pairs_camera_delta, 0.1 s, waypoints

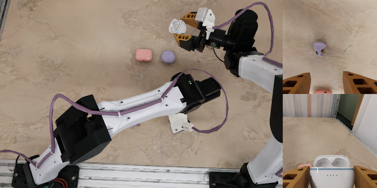R 121 -204 747, -90 -34 26, 39 -91 15, 49. L 73 22 782, -16 1 99, -90 40 -16, 34. Camera 802, 1 -31 -95

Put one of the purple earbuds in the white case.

R: position x=+0 y=+0 z=+0 rotation rx=-0.4 ry=+0.0 rz=+0.2 grip=-7 | L: position x=+17 y=+18 z=+23 rotation rx=+0.1 ry=+1.3 rz=+2.6 grip=-5
